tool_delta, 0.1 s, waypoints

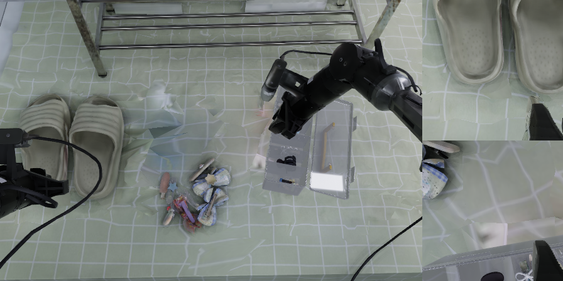R 138 678 383, -40 91 4, 38 13 91, 20. L -288 593 226, -1 86 50, 100 -1 2, 20. Camera 761, 0 89 45, 100 0 0

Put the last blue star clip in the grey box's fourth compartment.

R527467513500490530499 L500500500501500499499
